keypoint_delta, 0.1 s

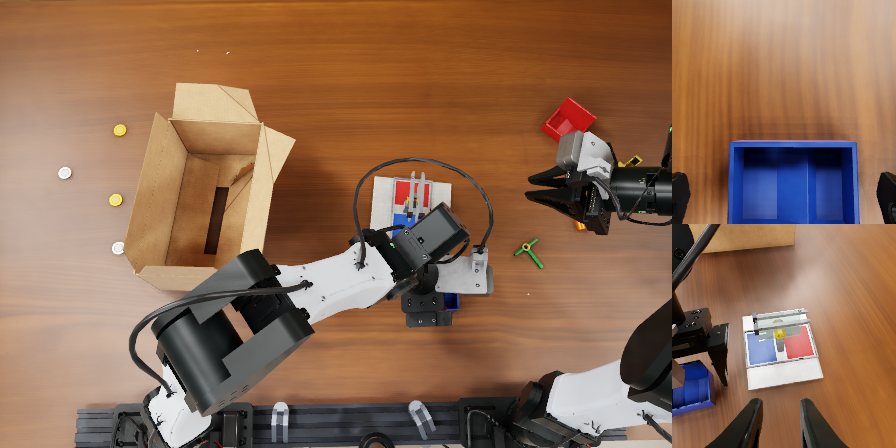R 271 708 274, -79 57 24, 29 0 96, 20. L 170 877 174, 51 86 0, -2 1 -100, 92. Camera 908, 0 95 30, 100 0 0

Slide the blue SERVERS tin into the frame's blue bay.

R500500500501500504499500496 L498510496495501494495503503
